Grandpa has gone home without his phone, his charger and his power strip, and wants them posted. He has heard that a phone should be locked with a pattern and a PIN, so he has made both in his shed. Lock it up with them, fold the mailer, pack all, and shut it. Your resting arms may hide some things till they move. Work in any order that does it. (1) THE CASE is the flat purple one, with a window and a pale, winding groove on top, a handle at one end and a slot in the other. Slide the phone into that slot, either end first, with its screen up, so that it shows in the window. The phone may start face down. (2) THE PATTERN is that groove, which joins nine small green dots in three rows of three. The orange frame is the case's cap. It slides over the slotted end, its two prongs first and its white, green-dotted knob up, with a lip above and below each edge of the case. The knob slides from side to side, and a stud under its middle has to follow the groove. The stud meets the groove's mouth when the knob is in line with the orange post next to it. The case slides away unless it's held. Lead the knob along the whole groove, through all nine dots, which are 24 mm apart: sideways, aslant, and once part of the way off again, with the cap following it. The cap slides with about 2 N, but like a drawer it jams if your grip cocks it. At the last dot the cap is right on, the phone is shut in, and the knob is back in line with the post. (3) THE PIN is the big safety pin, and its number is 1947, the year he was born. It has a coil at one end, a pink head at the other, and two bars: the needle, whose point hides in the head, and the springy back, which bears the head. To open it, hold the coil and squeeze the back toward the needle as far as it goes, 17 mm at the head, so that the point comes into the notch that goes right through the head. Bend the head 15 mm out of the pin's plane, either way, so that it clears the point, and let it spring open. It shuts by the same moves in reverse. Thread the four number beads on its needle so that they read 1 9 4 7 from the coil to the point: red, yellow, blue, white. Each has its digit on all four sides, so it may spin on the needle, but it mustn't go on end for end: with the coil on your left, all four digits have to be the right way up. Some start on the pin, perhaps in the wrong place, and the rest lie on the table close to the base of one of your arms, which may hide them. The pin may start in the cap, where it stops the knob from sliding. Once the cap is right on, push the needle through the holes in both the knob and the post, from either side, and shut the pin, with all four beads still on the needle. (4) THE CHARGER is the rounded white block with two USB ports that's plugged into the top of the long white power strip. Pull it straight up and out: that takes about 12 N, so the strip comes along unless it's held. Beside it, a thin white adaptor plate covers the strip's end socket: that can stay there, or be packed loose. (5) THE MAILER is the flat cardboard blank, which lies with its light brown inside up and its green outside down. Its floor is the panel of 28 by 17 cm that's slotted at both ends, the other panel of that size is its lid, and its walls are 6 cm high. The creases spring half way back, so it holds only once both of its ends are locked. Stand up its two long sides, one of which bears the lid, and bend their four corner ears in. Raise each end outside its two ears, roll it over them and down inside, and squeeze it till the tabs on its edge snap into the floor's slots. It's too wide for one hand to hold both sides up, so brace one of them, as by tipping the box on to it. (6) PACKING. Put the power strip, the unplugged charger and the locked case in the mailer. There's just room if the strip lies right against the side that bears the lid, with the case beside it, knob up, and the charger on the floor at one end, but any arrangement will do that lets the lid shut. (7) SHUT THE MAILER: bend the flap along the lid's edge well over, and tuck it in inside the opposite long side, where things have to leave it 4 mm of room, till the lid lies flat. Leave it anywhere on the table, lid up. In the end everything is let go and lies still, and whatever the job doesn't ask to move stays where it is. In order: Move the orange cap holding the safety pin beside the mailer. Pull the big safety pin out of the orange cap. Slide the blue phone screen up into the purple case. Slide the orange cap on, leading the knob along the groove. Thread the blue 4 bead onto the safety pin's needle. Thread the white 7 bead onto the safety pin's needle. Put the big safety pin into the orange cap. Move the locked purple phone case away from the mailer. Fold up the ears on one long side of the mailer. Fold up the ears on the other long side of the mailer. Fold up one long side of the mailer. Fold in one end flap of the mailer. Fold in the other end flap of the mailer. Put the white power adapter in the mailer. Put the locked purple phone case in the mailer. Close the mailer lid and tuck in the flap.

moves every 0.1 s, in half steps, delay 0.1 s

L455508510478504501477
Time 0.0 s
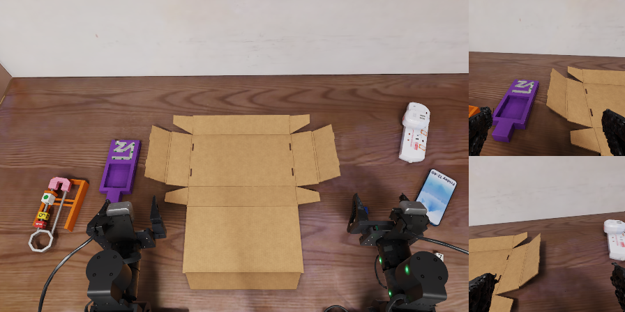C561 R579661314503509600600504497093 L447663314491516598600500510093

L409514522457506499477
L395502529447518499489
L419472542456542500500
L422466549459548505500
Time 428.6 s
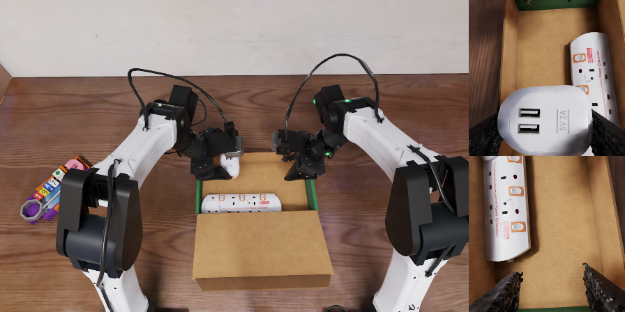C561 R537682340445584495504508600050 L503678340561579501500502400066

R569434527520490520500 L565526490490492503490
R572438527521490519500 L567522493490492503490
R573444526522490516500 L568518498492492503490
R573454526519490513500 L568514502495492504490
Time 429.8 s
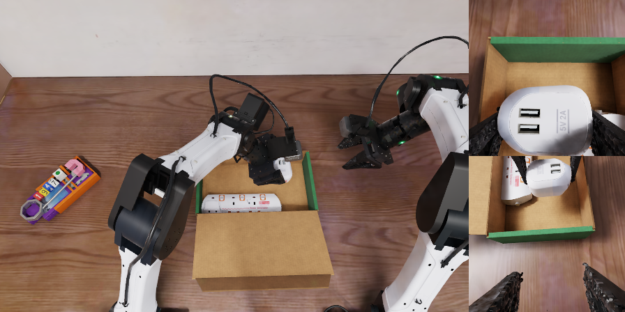C561 R566670342436577497499503600050 L536688341560580499503497400066

R506492515507498500500 L541538502
R506492515506500501500 L530542503
R506492515506500501500 L521548502
R506492515506500501500 L513548498
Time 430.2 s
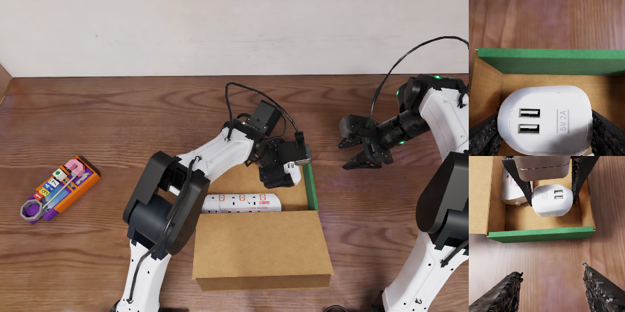C561 R566670342436577497499503600050 L541693342560580501504498400066

R506492515506500501500 L506550491
R506492515506500501500 L503542483495498504490
R505494511 L499544478494498505490
R502496506 L499544481494500505490
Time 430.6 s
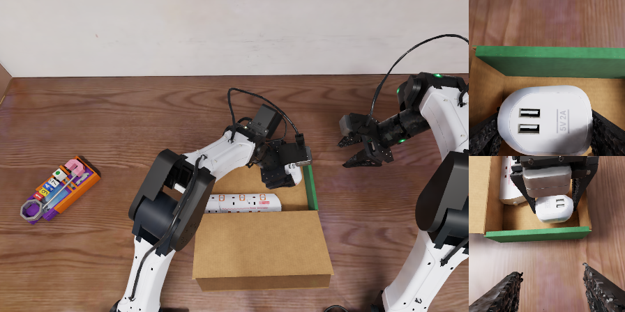C561 R566669343436577498498501600050 L541697343561579502505499400066

R500498503 L499544481495500506490
L499538481495500506490
R500498503 L499534481495500506490
L499536481496500505490
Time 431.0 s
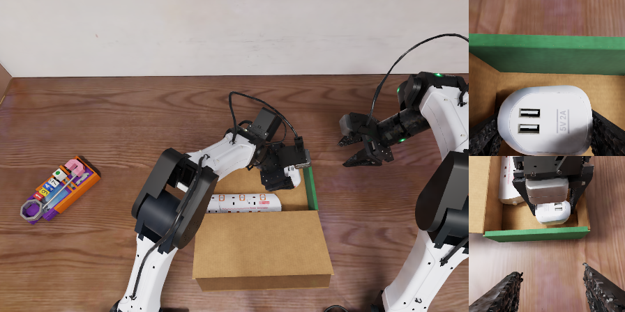C561 R566669343436577498498501600050 L541700343560580501505498400066

R501498504 L499538481496500505490
L497540480496500505490
L499536481495500506490
L499530481495500506490
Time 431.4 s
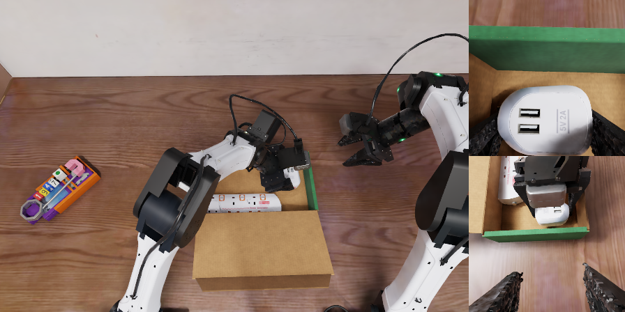C561 R566669344436577498498501600050 L541702343560580501505498400066

L499524481496500505490
L500520483
L500522483
L500522483
L500522483
L500522483
L500522483
L500522483
